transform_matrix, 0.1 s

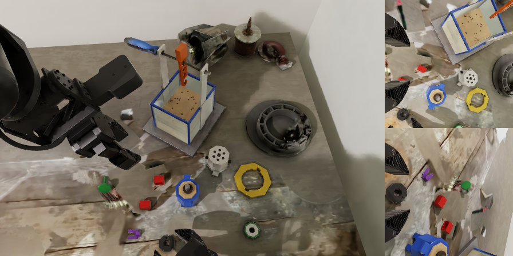R 262 128 48, 46 63 -62, 81 -59 0, 55. L 408 232 217, 23 -28 -93, -77 -64 0, 54. Camera 150 59 777, 50 8 -86, 15 -99 0
right matrix: 0.366 0.808 0.461 0.262 0.503 -0.589 0.632 0.128 0.783 0.000 -0.622 0.048; gripper: 0.055
left matrix: 0.594 -0.770 0.233 0.408 -0.717 -0.638 -0.279 0.232 0.364 -0.001 -0.931 0.217; gripper: 0.054

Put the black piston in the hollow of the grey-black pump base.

right matrix: 0.361 0.812 0.458 0.265 0.501 -0.584 0.639 0.131 0.786 -0.001 -0.618 0.044; gripper: 0.054
left matrix: 0.594 -0.770 0.233 0.408 -0.718 -0.638 -0.279 0.232 0.364 -0.002 -0.931 0.217
